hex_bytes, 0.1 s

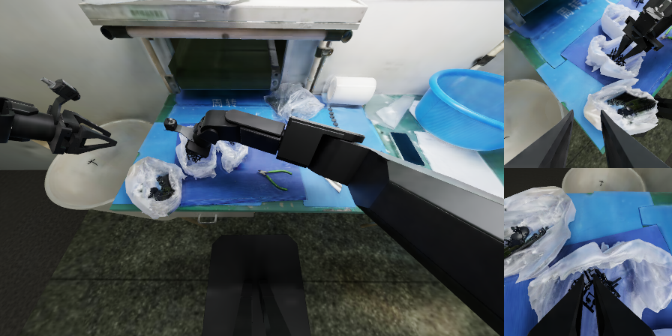R -212 408 298, -64 76 5, 6 -1 100, 14. L -388 293 256, 39 82 41, 72 0 -69, 40. Base. Camera 463, 0 87 49, 100 0 0

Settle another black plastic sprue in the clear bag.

800800800800800800DBC800800800800800800991800800800
